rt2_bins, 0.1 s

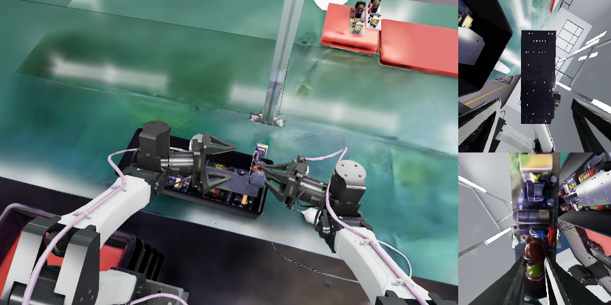R 324 -19 219, 23 96 -13, -50 0 -87, 22. L 334 73 209, 33 -93 -19, 50 0 86, 87. Camera 53 4 814, 45 11 -89, 23 -97 0

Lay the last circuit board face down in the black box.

0 128 129 129 128 127 129 255 133 124 128 128 126 128 3
